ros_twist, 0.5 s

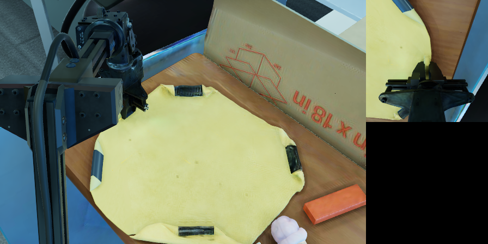R 277 283 25, -3 -3 -100, -16 99 -2, 9. Camera 10 -160 570, 44 49 -75, 75 -66 0

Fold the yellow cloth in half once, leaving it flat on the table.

twist: {linear: {x: 0.008, y: -0.087, z: 0.177}, angular: {x: 0.23, y: 0.03, z: -0.05}}
gripper: {position: 0.000}
